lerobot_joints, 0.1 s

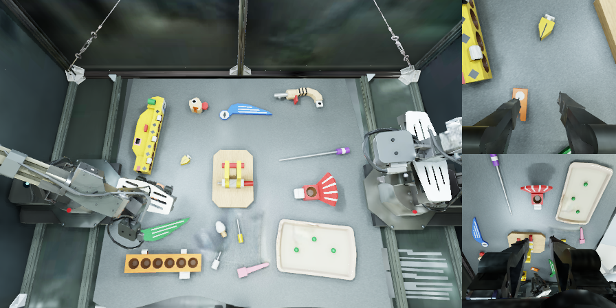R joints -1 -37 18 0 92 -2, -5 -262 316, 1 29 -96, -100 -4 -2, 24. L joints -19 -15 52 26 54 75, 8 229 75, 32 -13 -94, -35 -94 1, 40. Camera -146 29 828, 32 1 -95, 1 -100 0
{"right_j1.pos": -0.6, "right_j2.pos": -37.5, "right_j3.pos": 17.7, "right_j4.pos": 0.3, "right_j5.pos": 92.4, "right_j6.pos": -1.6, "right_grip.pos": 41, "left_j1.pos": -19.1, "left_j2.pos": -14.7, "left_j3.pos": 52.1, "left_j4.pos": 25.9, "left_j5.pos": 53.8, "left_j6.pos": 74.9, "left_grip.pos": 66}

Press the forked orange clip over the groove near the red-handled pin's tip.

{"right_j1.pos": -0.6, "right_j2.pos": -37.5, "right_j3.pos": 17.7, "right_j4.pos": 0.3, "right_j5.pos": 92.4, "right_j6.pos": -1.6, "right_grip.pos": 41, "left_j1.pos": -16.6, "left_j2.pos": -17.9, "left_j3.pos": 57.7, "left_j4.pos": 21.6, "left_j5.pos": 50.1, "left_j6.pos": 82.3, "left_grip.pos": 68}
